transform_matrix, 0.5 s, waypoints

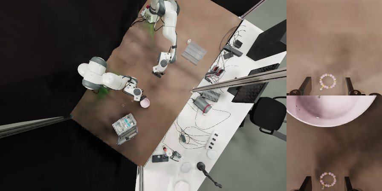R 414 -432 25, 0 0 -100, -35 -94 0, 51. L 470 -57 19, 0 0 -100, -100 0 0, 54. Camera 500 -452 1294, -2 3 -100, 82 57 0
right matrix: 0.936 -0.352 0.000 0.414 -0.352 -0.936 0.000 -0.432 0.000 0.000 -1.000 0.025; gripper: 0.051
left matrix: 0.001 -1.000 -0.005 0.470 -1.000 -0.001 0.001 -0.057 -0.001 0.005 -1.000 0.019; gripper: 0.054

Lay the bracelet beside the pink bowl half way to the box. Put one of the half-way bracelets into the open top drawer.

right matrix: 0.937 -0.351 0.000 0.414 -0.351 -0.937 0.000 -0.432 0.000 0.000 -1.000 0.015; gripper: 0.010
left matrix: 0.003 -1.000 -0.005 0.471 -1.000 -0.004 0.004 -0.058 -0.004 0.005 -1.000 0.009; gripper: 0.014
